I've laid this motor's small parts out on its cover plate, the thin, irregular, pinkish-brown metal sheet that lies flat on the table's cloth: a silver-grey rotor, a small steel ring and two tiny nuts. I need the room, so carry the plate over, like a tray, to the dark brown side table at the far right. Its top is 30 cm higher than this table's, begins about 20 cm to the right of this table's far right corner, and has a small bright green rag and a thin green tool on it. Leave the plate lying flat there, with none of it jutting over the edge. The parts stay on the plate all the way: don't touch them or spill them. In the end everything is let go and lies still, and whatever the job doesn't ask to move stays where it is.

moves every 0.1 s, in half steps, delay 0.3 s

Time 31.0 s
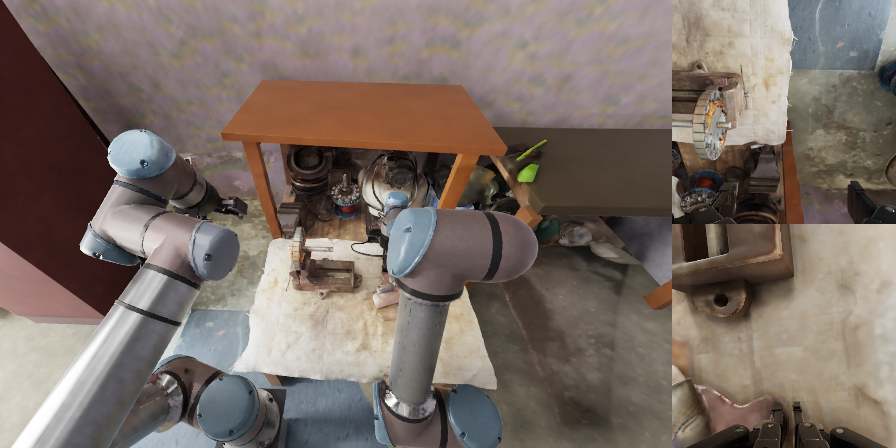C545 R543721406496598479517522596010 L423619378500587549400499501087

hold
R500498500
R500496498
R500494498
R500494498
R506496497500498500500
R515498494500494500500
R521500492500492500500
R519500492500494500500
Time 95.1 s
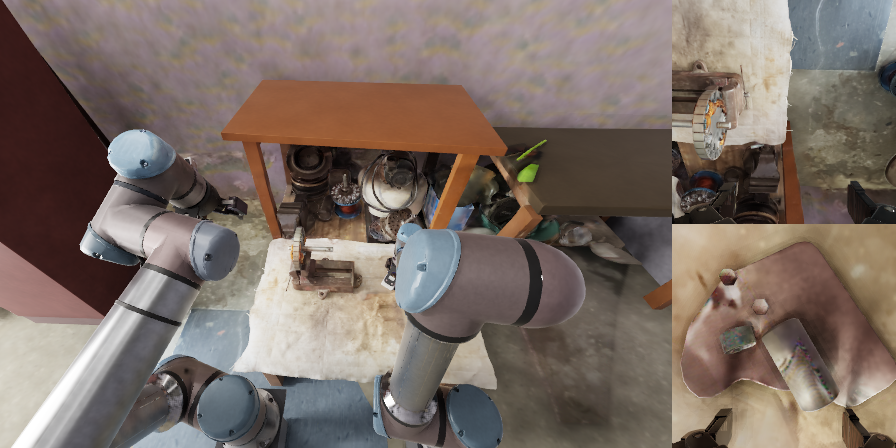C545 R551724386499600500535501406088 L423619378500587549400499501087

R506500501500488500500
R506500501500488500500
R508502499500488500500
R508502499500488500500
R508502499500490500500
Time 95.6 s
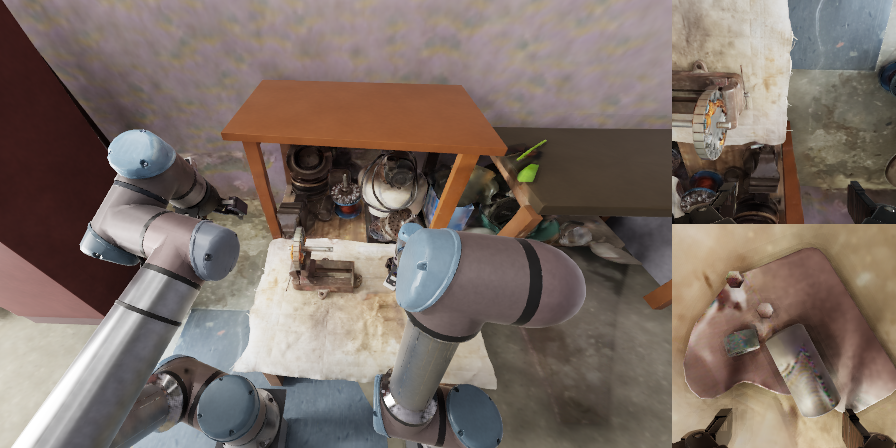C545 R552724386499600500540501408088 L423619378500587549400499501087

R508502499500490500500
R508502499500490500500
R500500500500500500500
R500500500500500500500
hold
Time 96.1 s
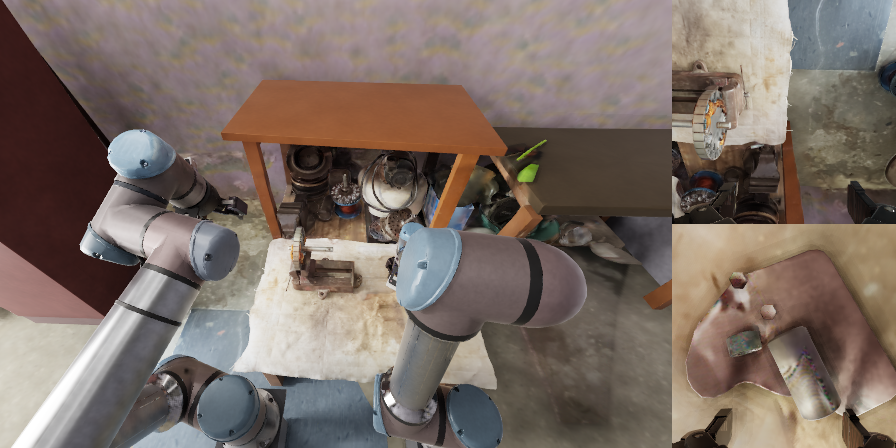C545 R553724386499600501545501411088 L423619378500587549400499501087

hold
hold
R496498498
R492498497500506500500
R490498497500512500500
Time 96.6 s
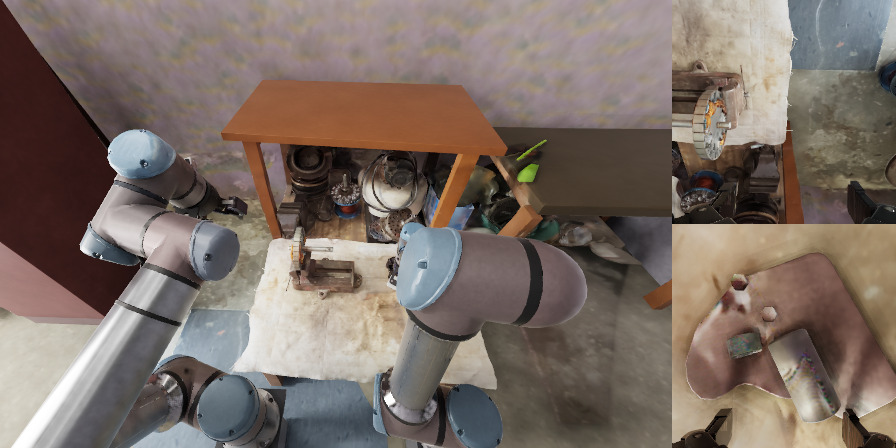C545 R553724386499600501545501411088 L423619378500587549400499501087

R490498497500516500500
R489500495500516502500
R492500497500512502500
R496500496498508500500
R498502496
R498502496
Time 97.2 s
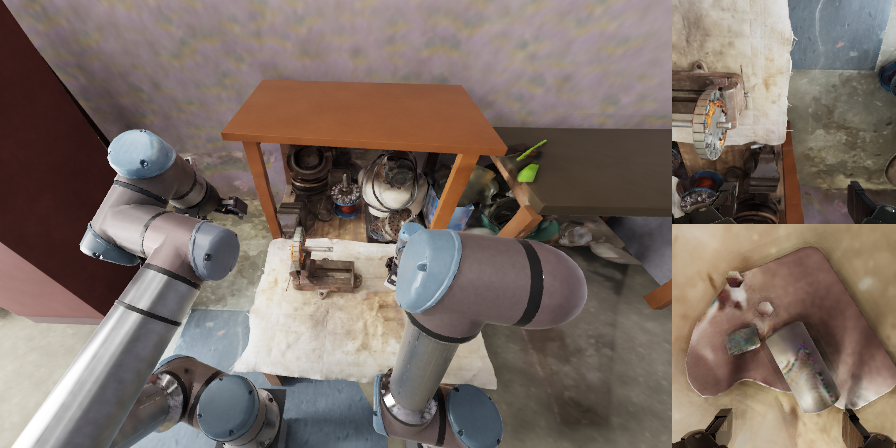C545 R552724386499600501539501408088 L423619378500587549400499501087

hold
R500502500
R502506500
R504508502
R504508502
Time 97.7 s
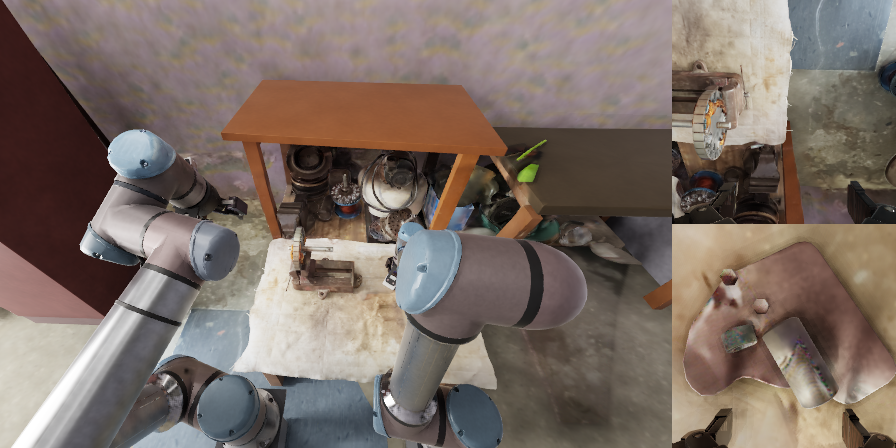C545 R551724386499600500537500407088 L423619378500587549400499501087

R504504502
R504502502
R502502500
hold
hold
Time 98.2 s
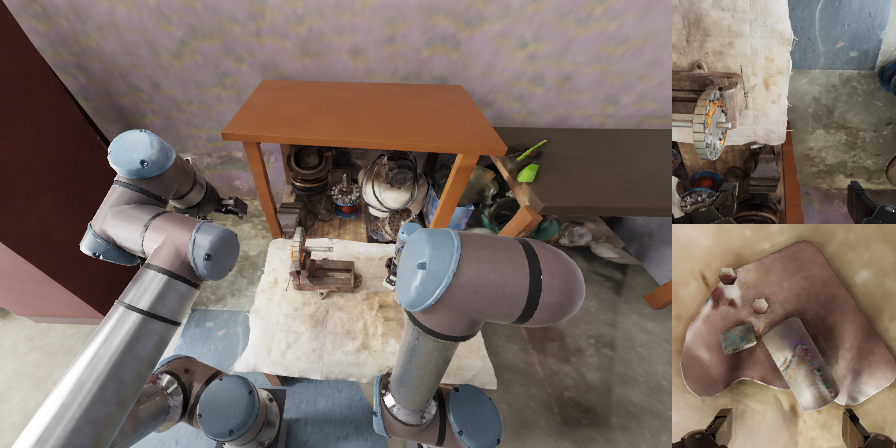C545 R552725386499600500537500407088 L423619378500587549400499501087

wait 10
R502500502500496500500
R504500502502494500500
R504500502502492500500
R506500501502490500500
R508500501500490500500
R508500501500490500500
R508498501500490500500
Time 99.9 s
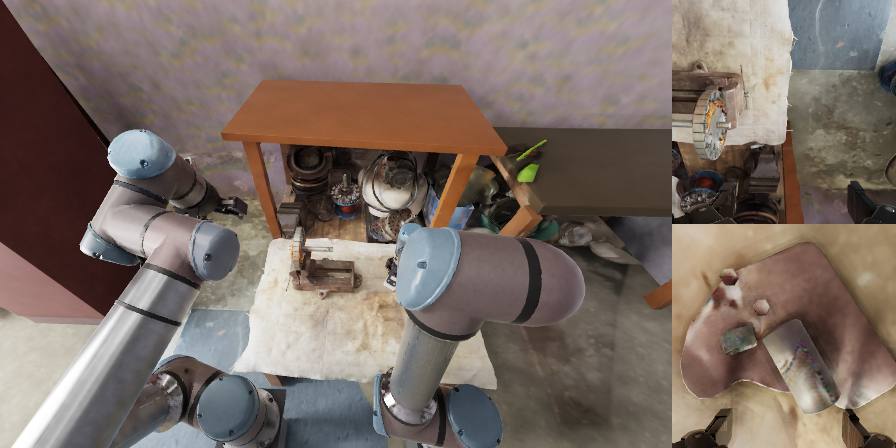C545 R552725386499600500540501408088 L423619378500587549400499501087

R508498501500490500500
R508498503500490500500
R508498503500490500500
R508498503500490500500
R508498503502490500500
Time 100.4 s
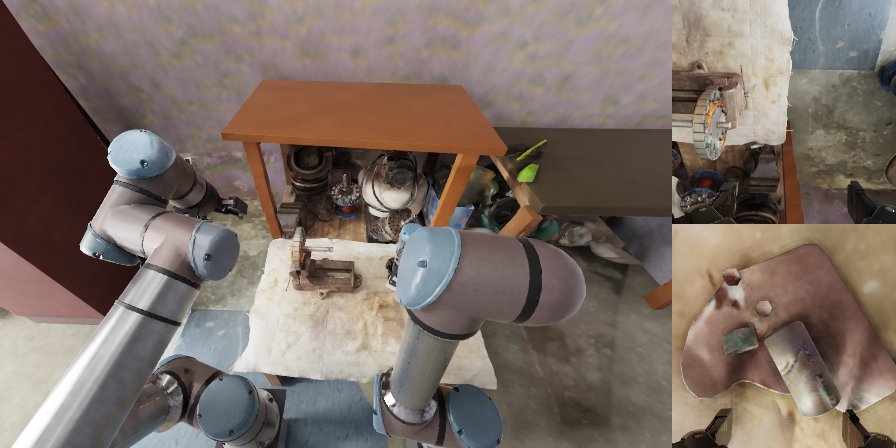C545 R553725386499600500545500411088 L423619378500587549400499501087

R508498503502490500500
R508498503502490500500
R508500503502490500500
R508500501500490500500
R508500501500494500500
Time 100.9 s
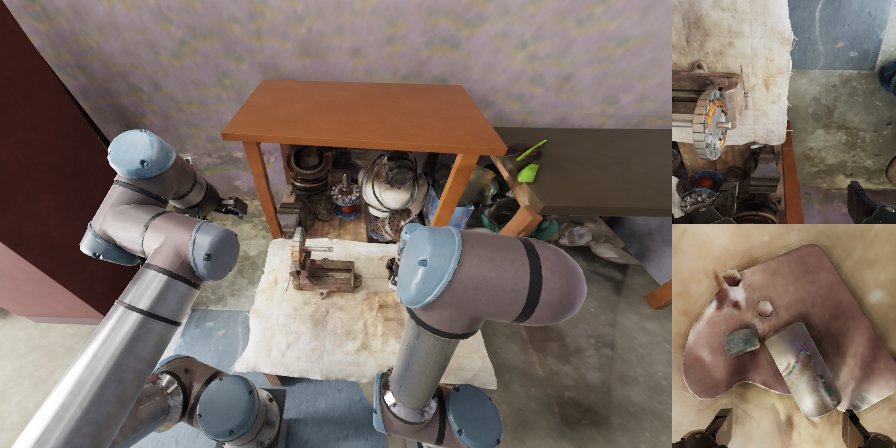C545 R554725386499600500550501413088 L423619378500587549400499501087

R506500501
R504500502
hold
hold
hold
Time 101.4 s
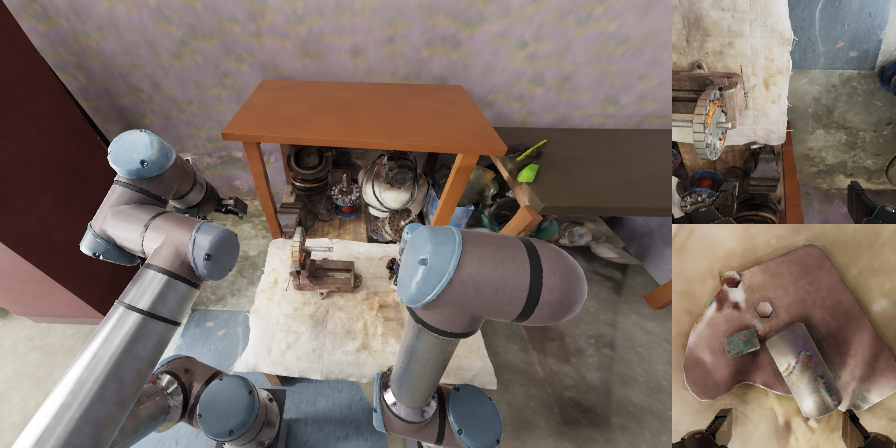C545 R554725386499600500553501415088 L423619378500587549400499501087

R504500502500496500500
R504500502500494500500
R506500501500492500500
R506500499500490500500
R506500499500488500500
R506500499500488500500
R506500499500488500500
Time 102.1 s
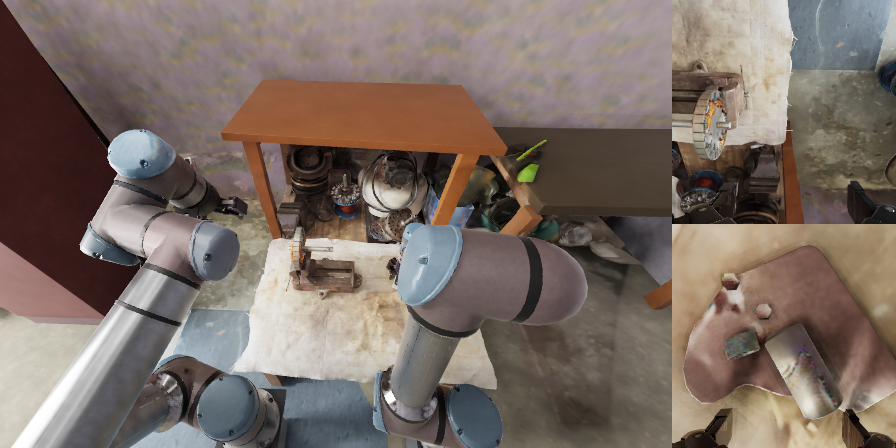C545 R555725387499600500555501416088 L423619378500587549400499501087

R506500499500488500500
R506500499500488500500
R506500499500488500500
R506500499500488500500
R506500499500488500500
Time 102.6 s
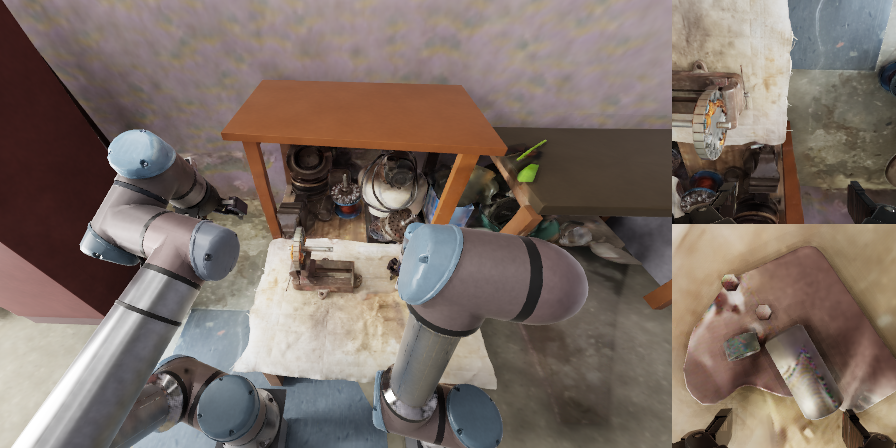C545 R556725387499600500560501420088 L423619378500587549400499501087

R506500499500490500500
R506500499500490500500
R506500499502490500500
R506500501502488500500
R506500501502488500500
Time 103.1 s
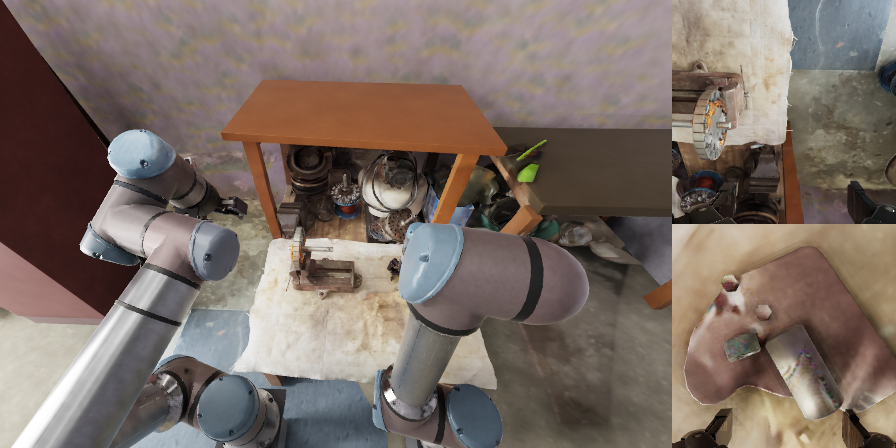C545 R557725387499600500565501424088 L423619378500587549400499501087

R506500499500488500500
R506500497500488500500
R506500497500488500500
R506500497500488500500
R506500497500488500500
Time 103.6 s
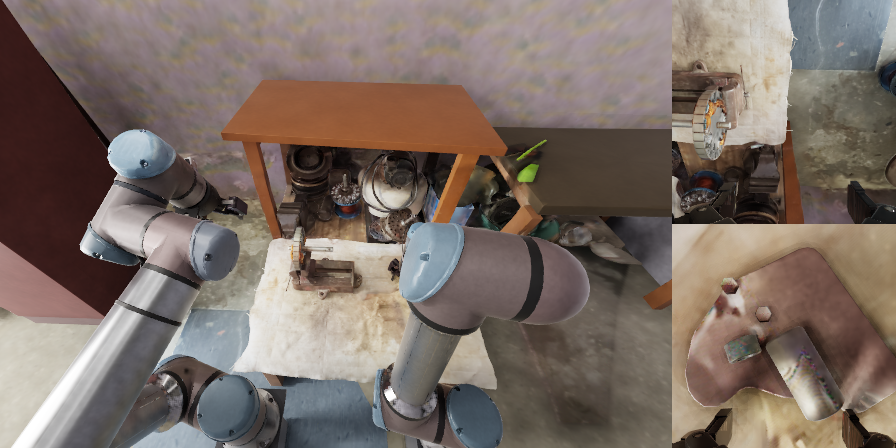C545 R559725387499600501570501428088 L423619378500587549400499501087

R506500497500488500500
R506500497500488500500
R504500498500492500500
hold
hold
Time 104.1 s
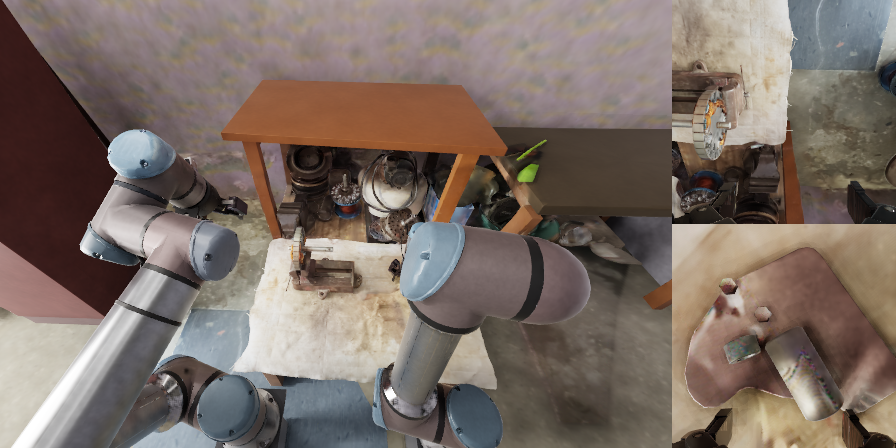C545 R560725387499600500574501433088 L423619378500587549400499501087

hold
hold
hold
hold
hold
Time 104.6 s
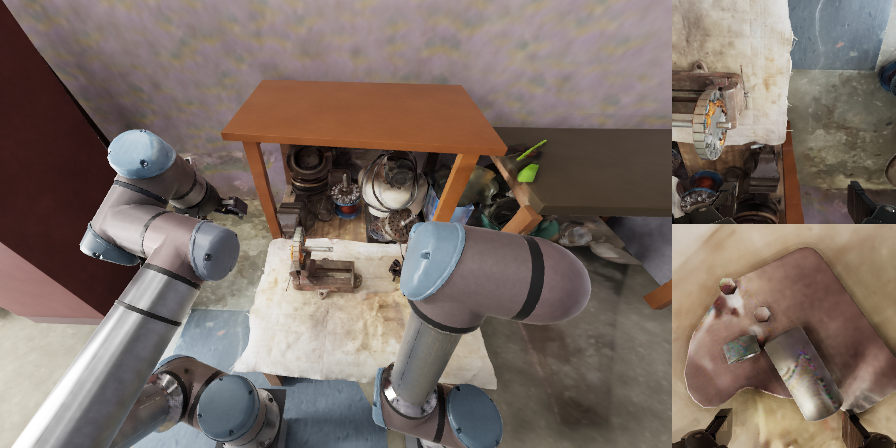C545 R560725387499600500576501435088 L423619378500587549400499501087

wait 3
R498498500
hold
R494492497
R491488493
R481482496500512500490
R476480501500522500490
R465478512498540500475
R458474523498552500475
R451474532498564502464
R448472536498570502468
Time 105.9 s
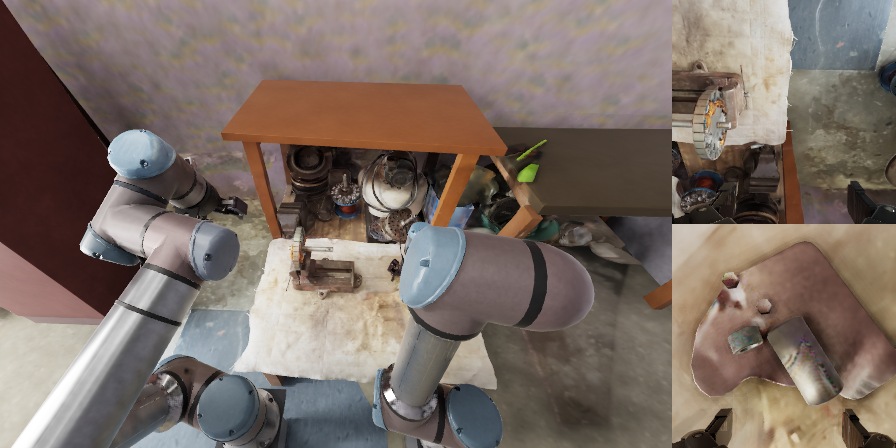C545 R557723386499600500572501430082 L423619378500587549400499501087

R450476542498574502461
R453480544498576500469
R461488551498576500464
R470494556498574500473
R476498559498572500469
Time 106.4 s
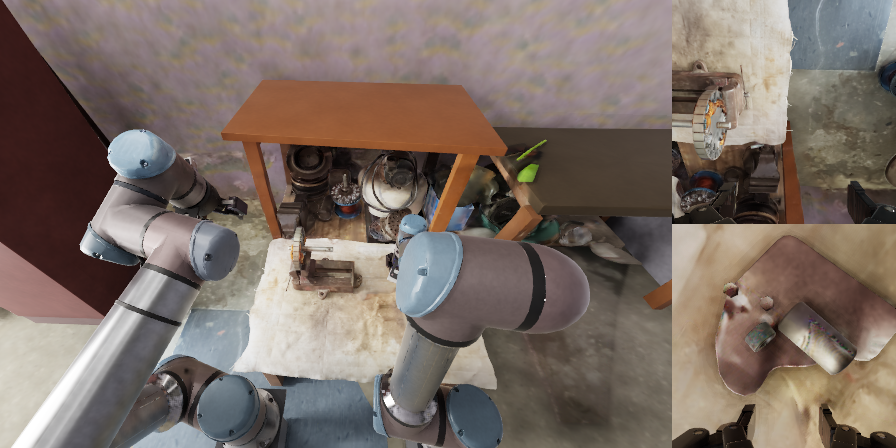C545 R550719391498600500544501410046 L423619378500587549400499501087

R483502560498572500476
R488506554498562500476
R491510547498554500481
R496516535498538500488
R500518522500526500493
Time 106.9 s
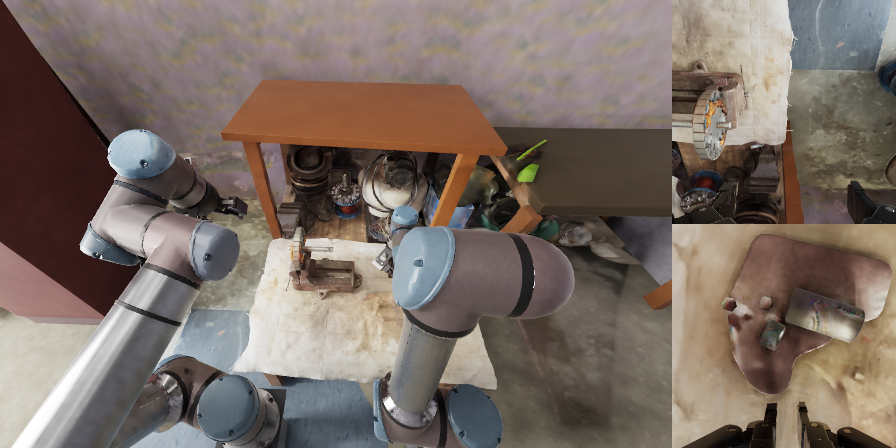C545 R546718400498600500507500400012 L423619378500587549400499501087

R501518512500514500500
R503514508500508500500
R502510504
R502508502
R502506502
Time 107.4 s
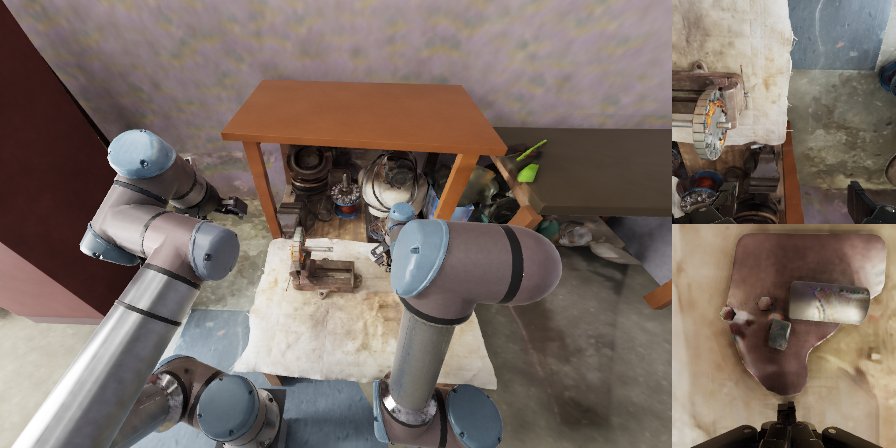C545 R546720404498600500491500400000 L423619378500587549400499501087

R502504502
hold
hold
hold
R500500500
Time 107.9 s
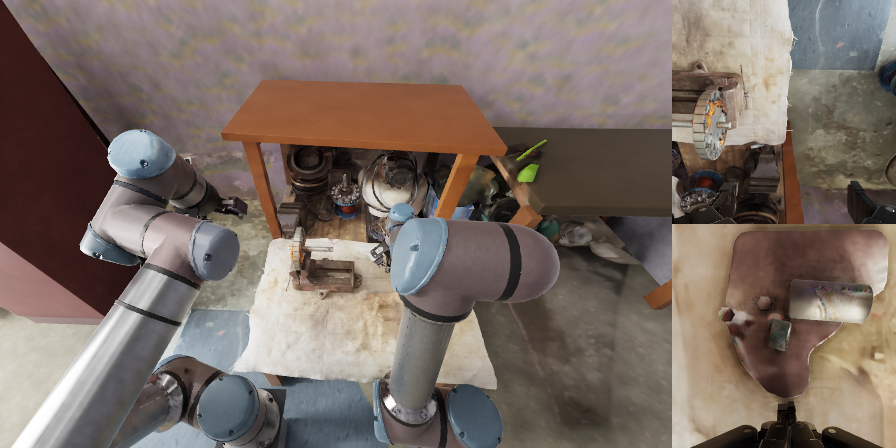C545 R546720404498600500490500401000 L423619378500587549400499501087

R502504500
R502504500
R502504500
R502504498
hold
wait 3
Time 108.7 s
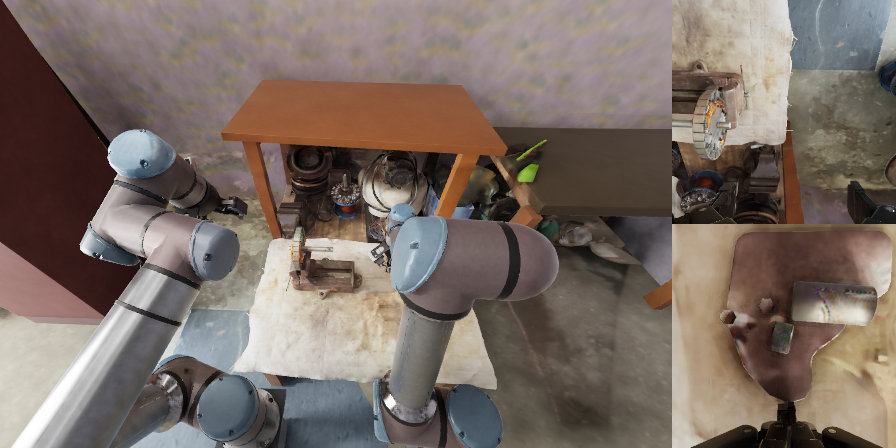C545 R546721404498600500490500401000 L423619378500587549400499501087

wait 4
R500498502
R502498502
R504498502
R506498501
R508498501
R508498501500502500500
R508498501
R506498499
R506498499
